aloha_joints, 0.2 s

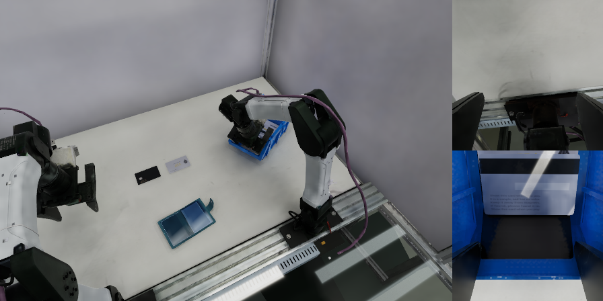R joints 15 105 72 -50 27 74, 350 -259 49, 23 -40 -88, -87 -49 -1, 87. L joints -2 85 86 -83 2 9, 247 303 200, 16 -4 -99, -17 -99 1, 87. Camera -178 82 815, 56 -26 -79, -43 -90 0
[-0.028, 1.491, 1.508, -1.449, 0.034, 0.153, 0.99, 0.261, 1.832, 1.256, -0.870, 0.464, 1.292, 0.99]

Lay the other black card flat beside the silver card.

[-0.028, 1.491, 1.508, -1.449, 0.034, 0.153, 1.00, 0.261, 1.832, 1.256, -0.870, 0.464, 1.292, 0.93]
